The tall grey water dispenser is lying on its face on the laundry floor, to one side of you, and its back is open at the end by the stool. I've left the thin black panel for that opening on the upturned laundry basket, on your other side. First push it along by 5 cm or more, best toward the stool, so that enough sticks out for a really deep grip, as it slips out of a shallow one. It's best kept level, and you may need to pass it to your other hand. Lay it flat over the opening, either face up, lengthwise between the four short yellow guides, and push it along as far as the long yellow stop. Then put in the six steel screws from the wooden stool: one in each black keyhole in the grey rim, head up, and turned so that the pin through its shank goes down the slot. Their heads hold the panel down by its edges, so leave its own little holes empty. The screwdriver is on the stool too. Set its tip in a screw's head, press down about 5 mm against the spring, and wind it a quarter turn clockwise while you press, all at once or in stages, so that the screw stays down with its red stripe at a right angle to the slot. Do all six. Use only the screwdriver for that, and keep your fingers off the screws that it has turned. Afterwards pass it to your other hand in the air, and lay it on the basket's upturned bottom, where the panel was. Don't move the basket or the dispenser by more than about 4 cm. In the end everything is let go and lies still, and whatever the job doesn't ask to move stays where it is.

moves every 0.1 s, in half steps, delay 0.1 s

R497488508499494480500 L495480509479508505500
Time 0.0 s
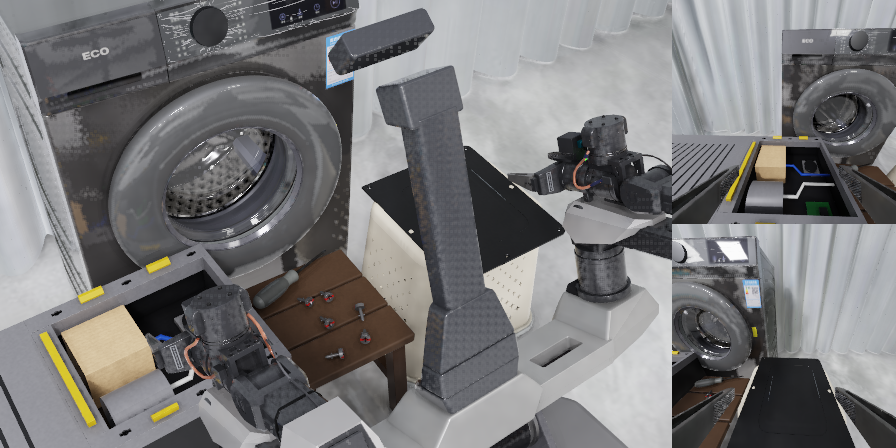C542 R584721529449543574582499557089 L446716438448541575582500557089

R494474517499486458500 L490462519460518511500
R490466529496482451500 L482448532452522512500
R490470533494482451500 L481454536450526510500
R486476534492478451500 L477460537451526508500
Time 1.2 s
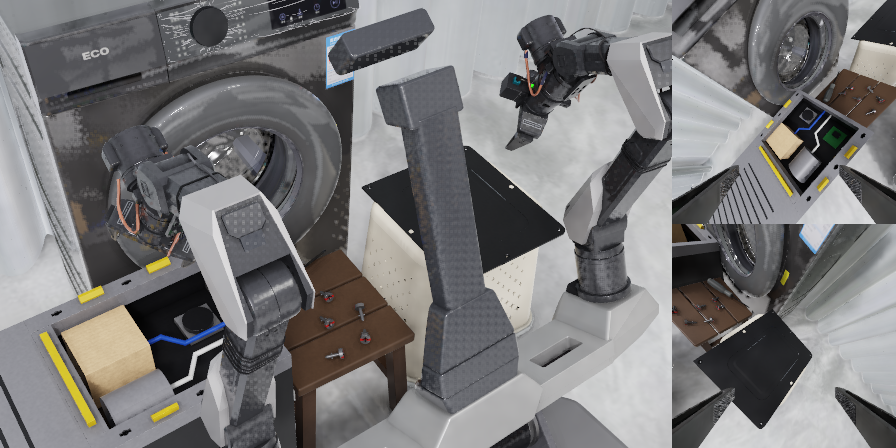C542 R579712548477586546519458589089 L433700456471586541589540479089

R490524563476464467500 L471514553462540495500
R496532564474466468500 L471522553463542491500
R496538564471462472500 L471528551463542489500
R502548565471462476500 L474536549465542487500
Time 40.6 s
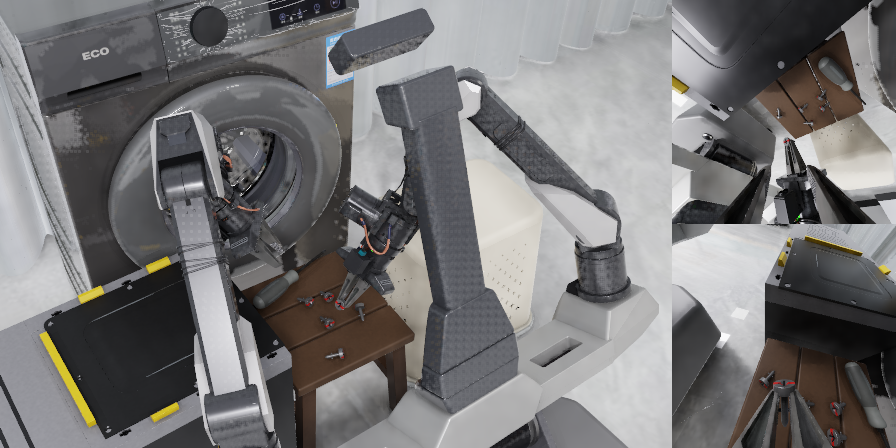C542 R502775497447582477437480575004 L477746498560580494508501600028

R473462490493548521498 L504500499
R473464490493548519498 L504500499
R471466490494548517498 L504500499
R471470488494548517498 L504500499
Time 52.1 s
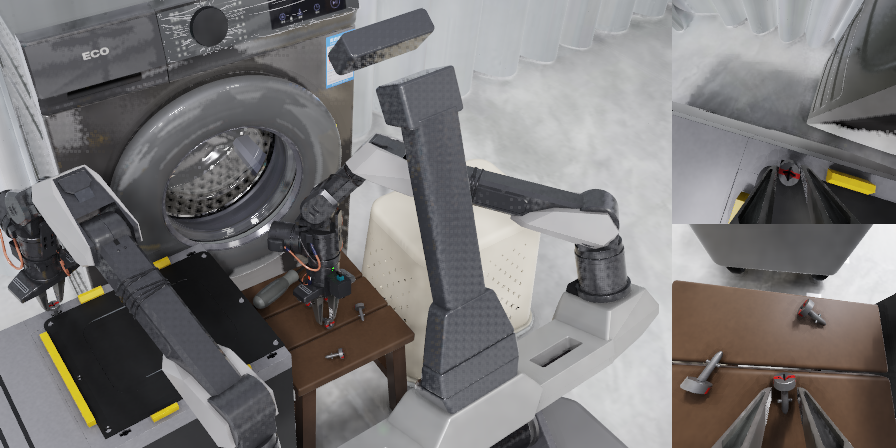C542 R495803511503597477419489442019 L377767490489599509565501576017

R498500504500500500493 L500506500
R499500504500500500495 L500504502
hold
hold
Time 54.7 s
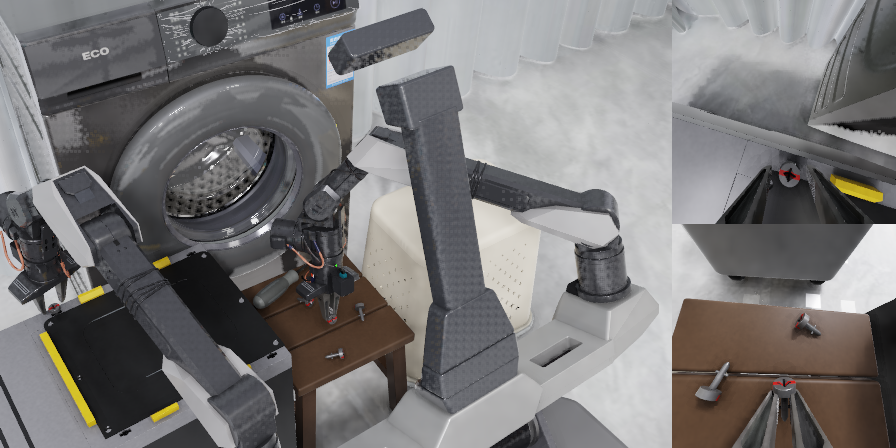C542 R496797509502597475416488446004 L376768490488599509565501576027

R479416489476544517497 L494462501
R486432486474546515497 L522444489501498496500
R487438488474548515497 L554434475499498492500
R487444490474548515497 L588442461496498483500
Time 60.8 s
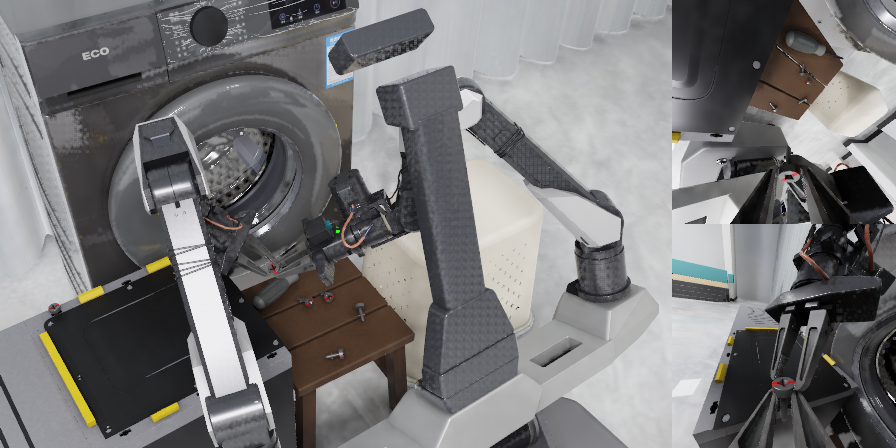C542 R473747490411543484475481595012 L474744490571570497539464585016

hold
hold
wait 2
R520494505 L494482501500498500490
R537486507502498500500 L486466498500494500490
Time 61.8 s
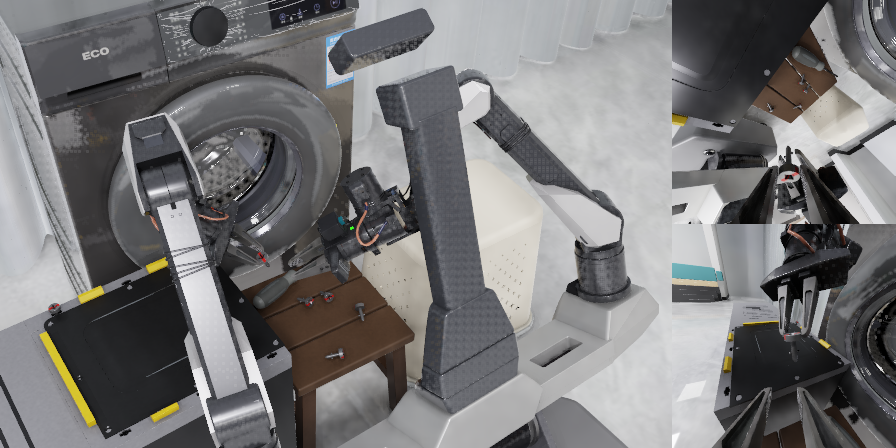C542 R481750492415551489483493598019 L468739493572569508518470594016

R524562503474532466500 L444502543490446501490
R522564501474532466500 L447504540490446499490
R520562501476534469500 L449508538490446499490
R520560501478534469500 L449510538488446498490
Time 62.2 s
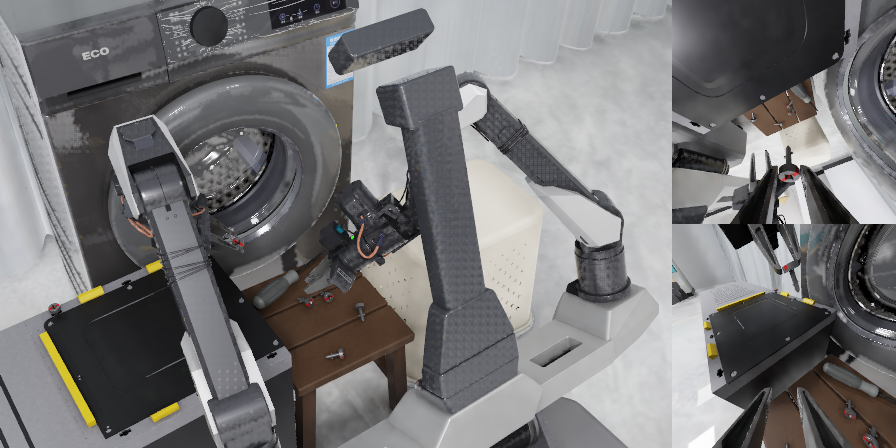C542 R487762494427569497509514599019 L457740502565570529480478596016

R524556501480536469500 L449510538488446498490
R526554503482540469500 L449512538490446501490
R528548504485542474500 L451514536490448501490
R532544502487542474500 L451514538488448498490
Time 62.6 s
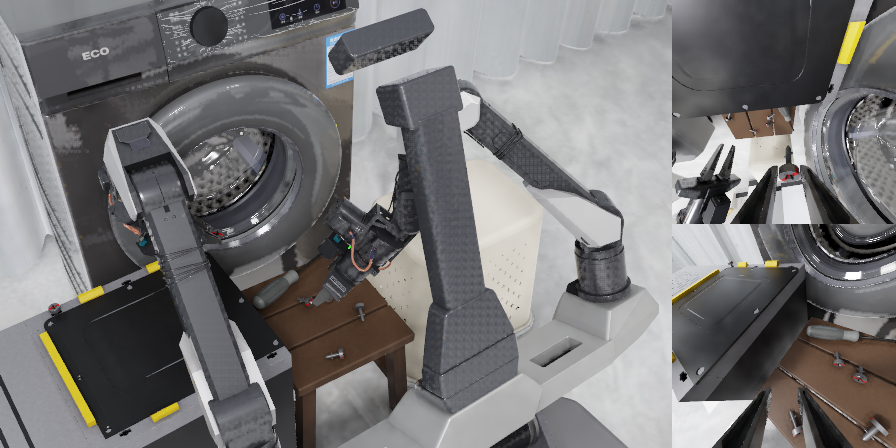C542 R492772496443582505541523588019 L447742510551573546445487582016

R538538503491544475500 L451516538488446498490
R539532507495546477500 L453518538488446498490
R543526508499546480500 L455524539488448498490
R547524510503546480500 L456526541488448498490
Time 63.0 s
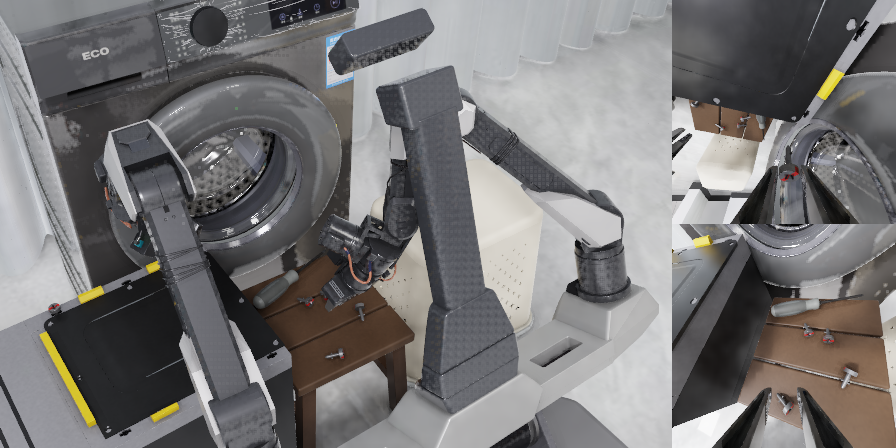C542 R500779498461591517572518567019 L436745517532577555417495555016

R549520510505546480500 L462532546488450498490
R549520512506548483500 L463536550490450499490
R552524521508546483500 L485544536494470499490
R553532527510546481500 L509550521498490500490
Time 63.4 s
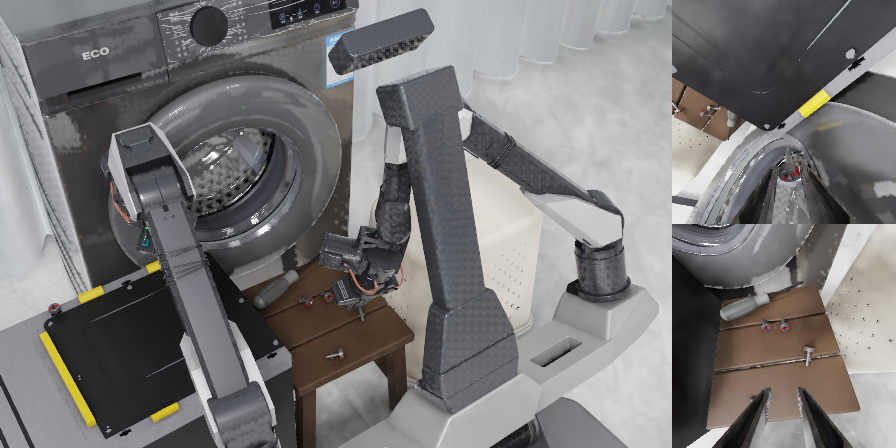C542 R509782502481593531593507537019 L428752525512582556403499522016

R533542528508526487500 L517540510
R508548529503506494500 L513526506
R501540524 L510518501
R502528516 L508512503
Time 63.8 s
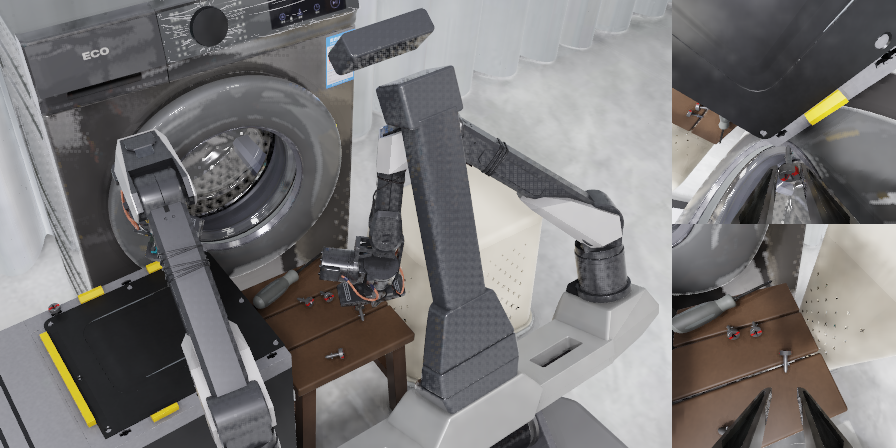C542 R514789507492593537598500522019 L429759527511582556402499520016

R501520508 L506508503
R499516506 L506506501
R502510502 L504502501
R502506500 L504500502
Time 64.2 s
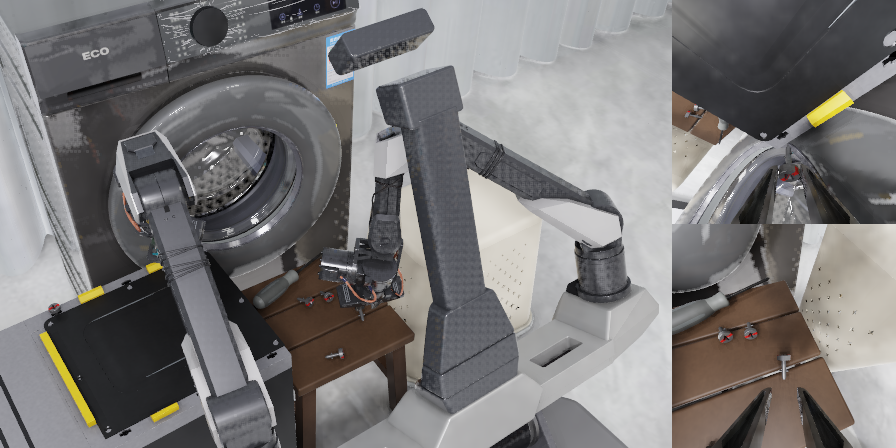C542 R514792509492593537598499522019 L429760527511582556402499520016

R500504498 L504500502
R502504498 L504500502
R502504498
R502504498
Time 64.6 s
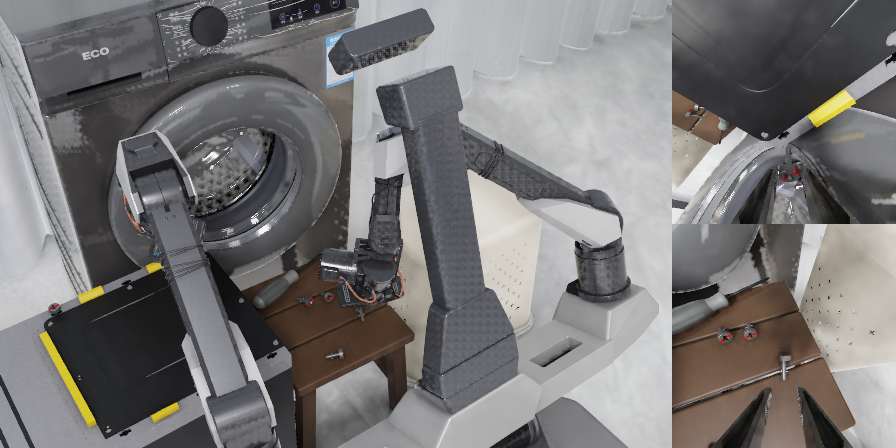C542 R514792509492593537598500522019 L430760527511582556402499520016

R502504500
hold
hold
hold
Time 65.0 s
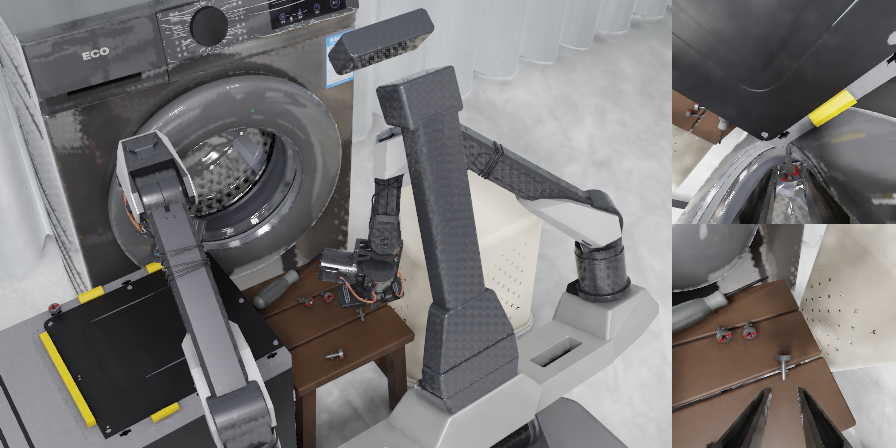C542 R514792509492593537598499522019 L430760527511582556402499520016

hold
R500506502 L501502496
R499510506 L501502494496498499490
R499510506 L501504492
R499512506 L503506494
R497512508 L502508496
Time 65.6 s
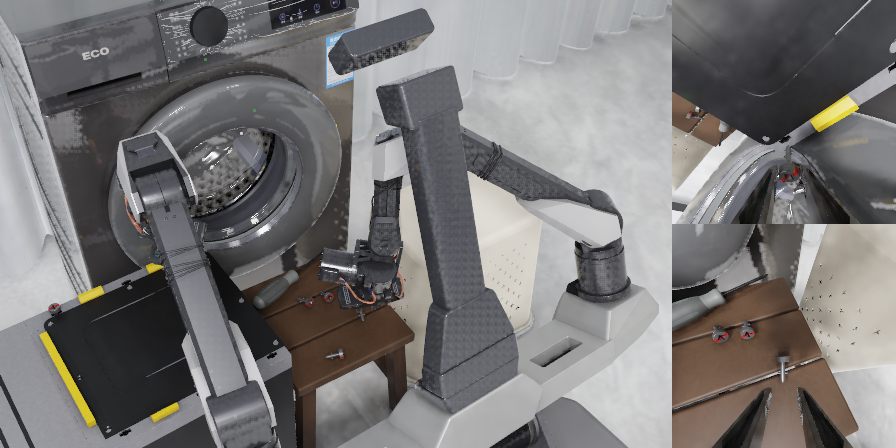C542 R514794510493593537598499522019 L430761526511583555402500519016

R497510508 L502506498
R497510508 L504510497
R495510507 L506512499
R495510505 L506510499498500500490
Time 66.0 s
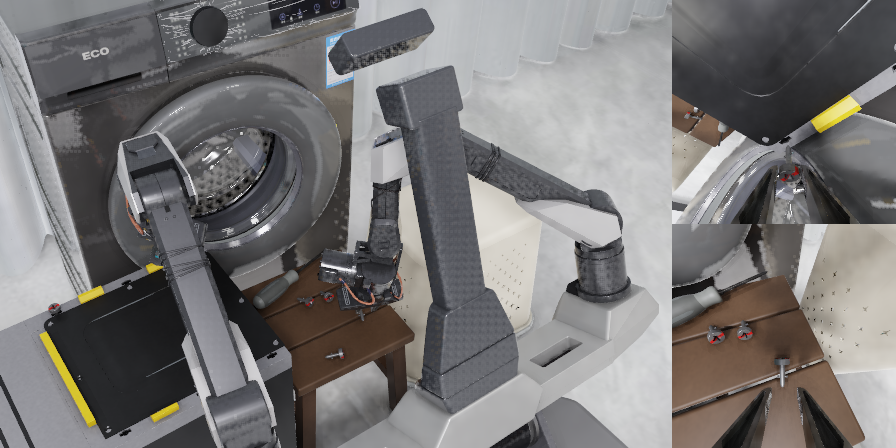C542 R514796511493593537598499522019 L430761527510582556402500519016

R495510505 L504510499
R495512507 L504510499
R497510508 L504510499
R497512508 L502510498
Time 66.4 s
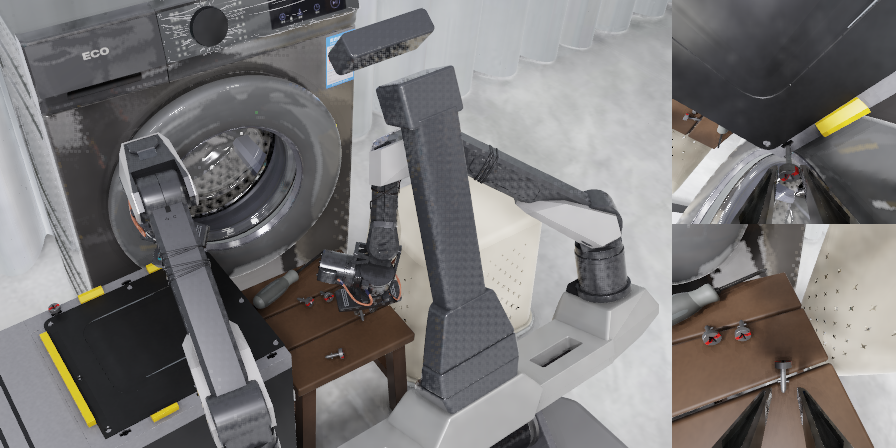C542 R513798512493593537598499522019 L431763527510583555402500519016

R495512507 L500512498
R495510505 L500510498
R497512506 L500512498
R497512508 L500512500
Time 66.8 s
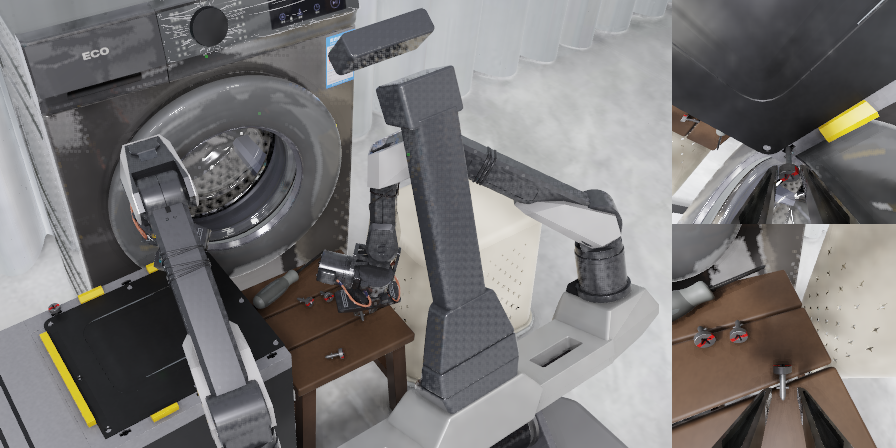C542 R513800513493593537598499522019 L431765527510583555402500519016

R497512508 L500512500
R497510508 L500512500
R495512507 L500512502
R495510507 L500510502
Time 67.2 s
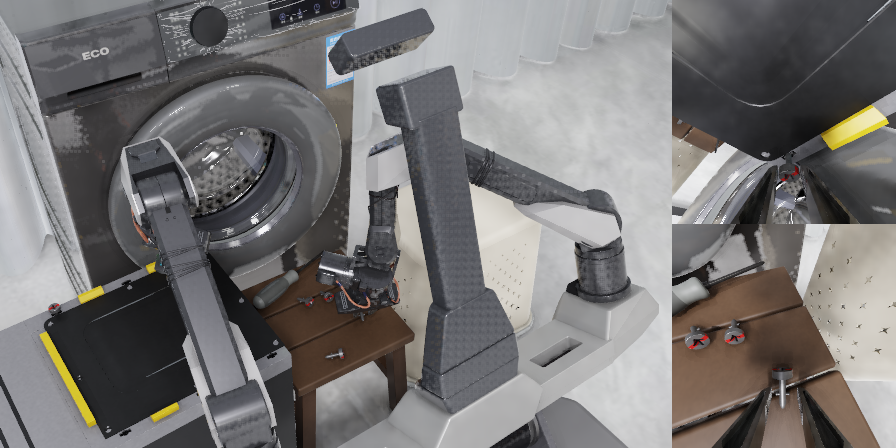C542 R513803514493593537598499522019 L431767527510583555402500519016

R498506504500502500493 L500506500
R498500502500500502493
R498500500500500502495
hold
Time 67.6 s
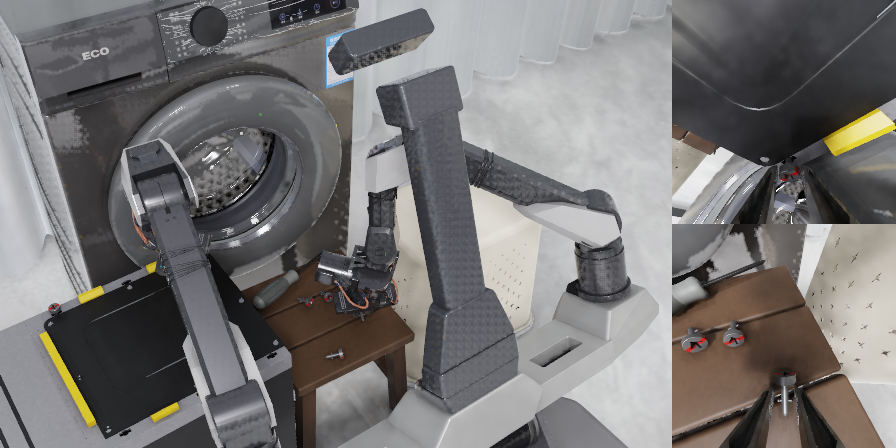C542 R512803515492593537598500522013 L431768527510583554402500519016

hold
hold
R499500504
R499500508
R499500510
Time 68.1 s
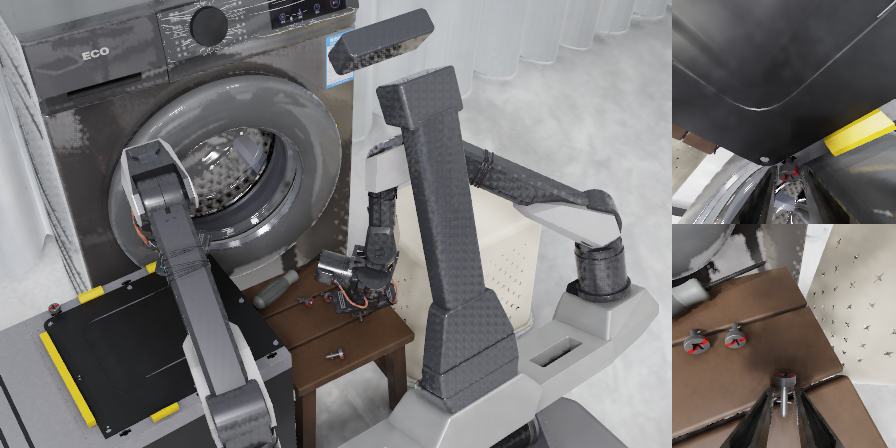C542 R512803516492593537598500521013 L431768527510583555402500519016

R499500510
R497500510
R498500512
R499500510502502500488
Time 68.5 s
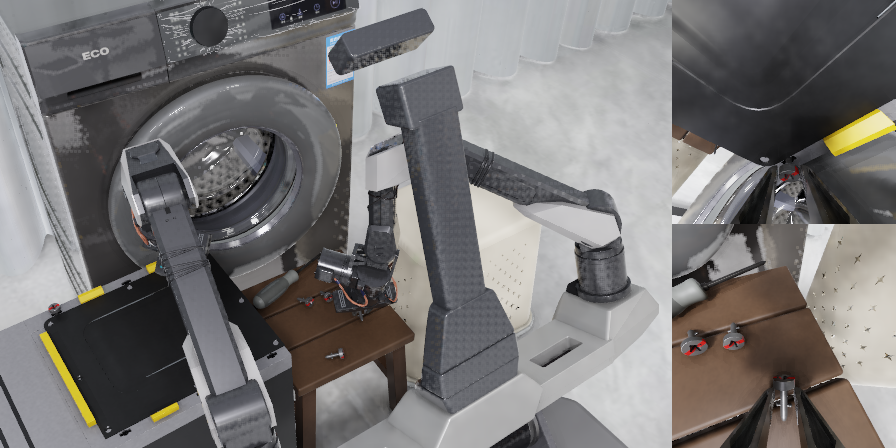C542 R512804516492593536597500522013 L431768527510583555402500519016

R499500510502502500488
R501500506
R501500504
hold
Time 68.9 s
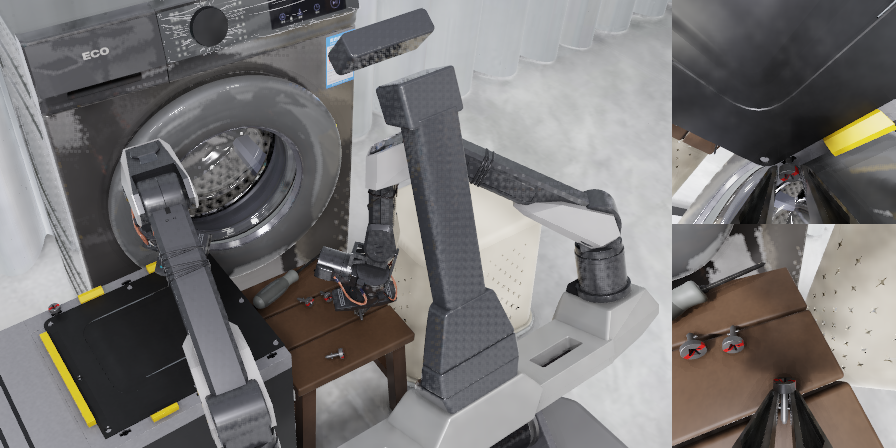C542 R512803517492593536598500522004 L431768527510583555402500519016

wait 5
R500484500500502500497 L500500502500500500514
R502470500498504500497 L500500502500500500513
R492436497502490502497 L500502500498500500510
R481408493507476507497 L501502496
R476408485511460509497 L495482489496498499500
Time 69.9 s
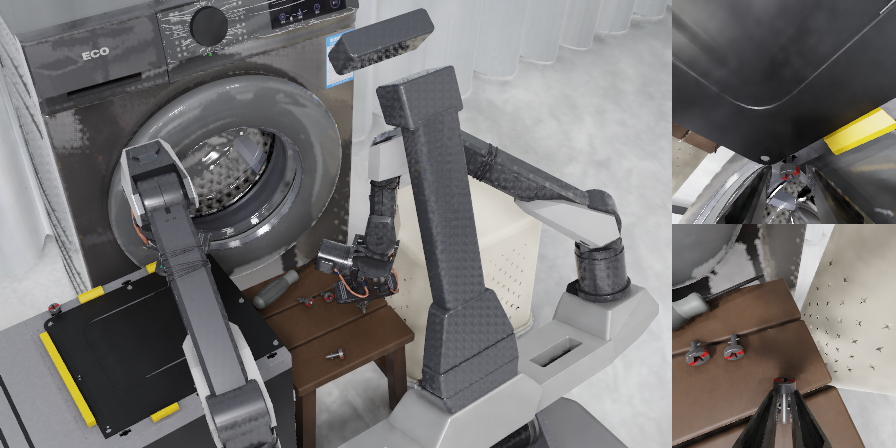C542 R512798518492592537597498525004 L431768527511583555402500519027

R472420480512448514497 L490462485496496499500
R478436479512446514497 L504438466510510503500
R485444478513448512497 L522426450521526509500
R483448478513448512497 L536440436525538509500
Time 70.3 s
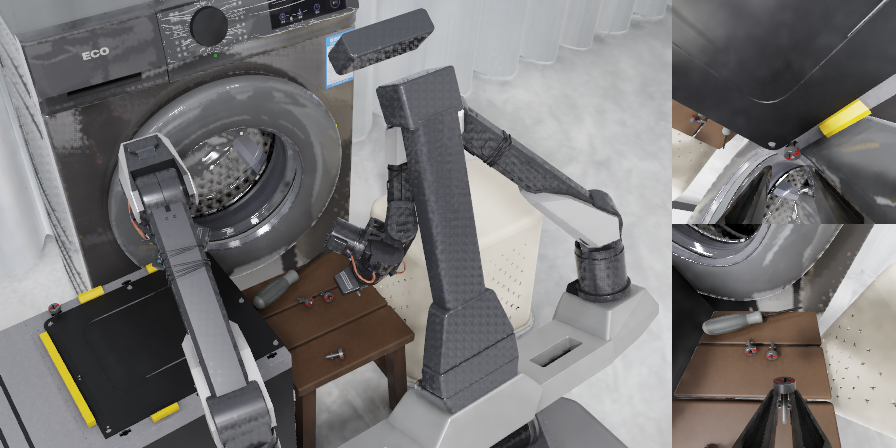C542 R508784516473587540582499557004 L433760523513581557403498525027

R481450477513446512497 L540454443527542510500
R480452479513446512497 L539468447527542510500
R480452479513448512497 L541474447527542510500
R480454479513448512497 L543476451527542510500
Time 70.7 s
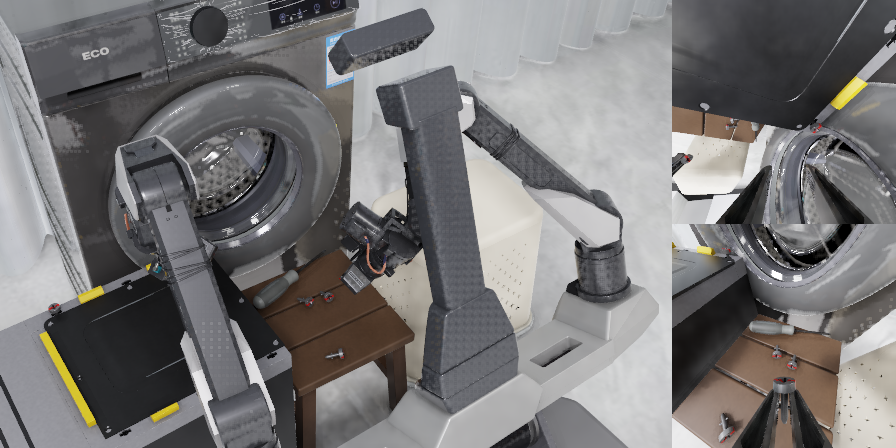C542 R505776513454582534554495584004 L442752514528570566416484552027

R481454477513446512497 L542478453527542510500
R480456479513448512497 L542480455527542510500
R480456481513448512497 L542482455527542510500
R480456483513448512497 L542482457527542510500
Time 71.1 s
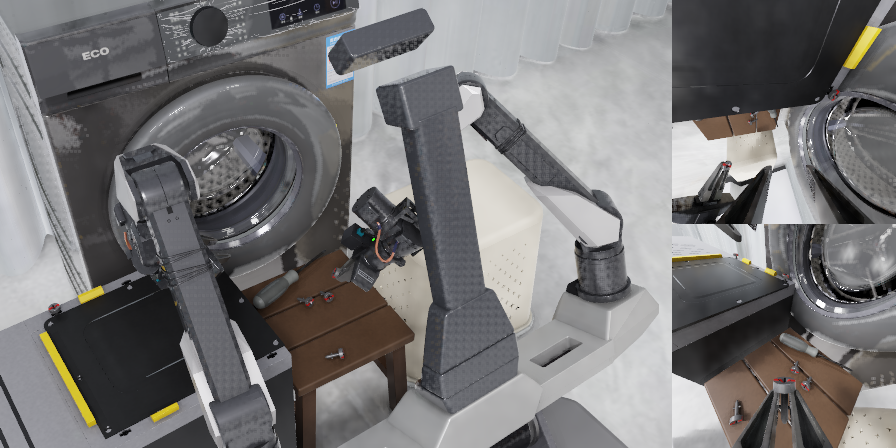C542 R501769508438576520518488598004 L452747505546558567439465571027

R480456485513448512497 L544482457527542510500
R478456485513448512497 L546486459527542510500
R478456485513448512497 L548488460525542507500
R474456483513450512497 L549488460525544507500
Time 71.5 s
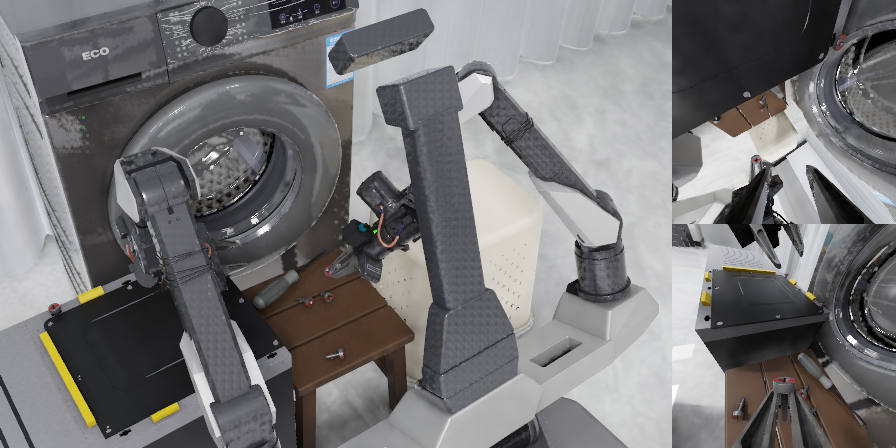C542 R498763505430571501480478595004 L461743498562548562467445577027

R468452484513450512497 L551488462525544509500
R460452483513450512497 L560492469525544507500
R454452482513454512497 L568494476527544508500
R453462486507474509497 L555508495514526504500
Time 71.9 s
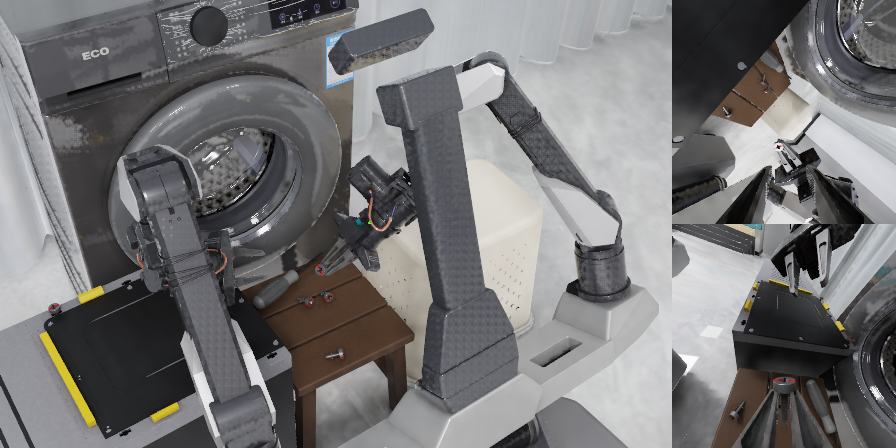C542 R493757501429568481448468579004 L472742490577542548495429570027

R455476488499492506497 L539518513502508500500
R473486489 L524518515
R488494486 L519514508
R497498490 L512510504
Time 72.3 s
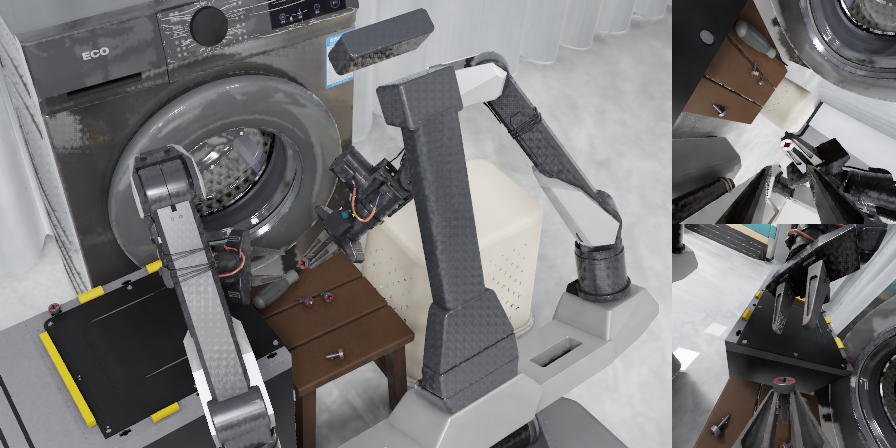C542 R486753500428566478444464575004 L479743492580541545501425567027

R497496492 L510508503
R497494492 L506506501
R497494492 L504504499
R497494494 L502502498
